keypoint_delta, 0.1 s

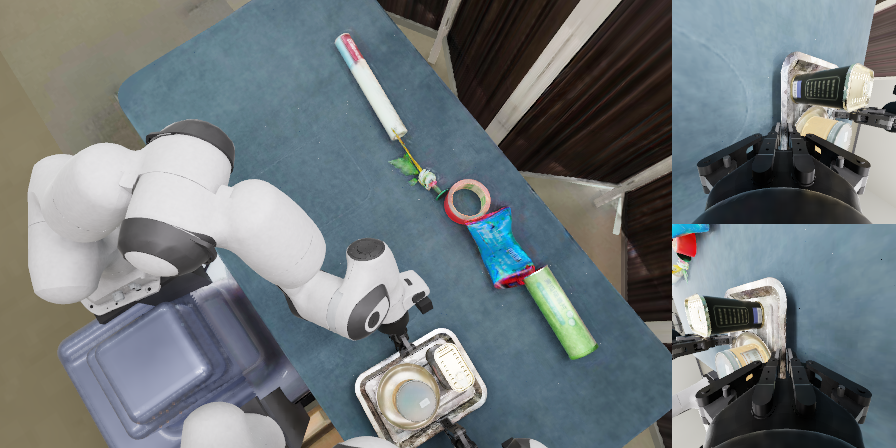R 244 1193 -184, -32 81 50, 37 59 -72, 10. L 147 1191 -17, 28 79 -54, 42 -61 -67, 10. Camera 1230, 0 98 22, 100 0 0

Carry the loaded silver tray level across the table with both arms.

R505504497507504498500492513 L509505496499508510508495498
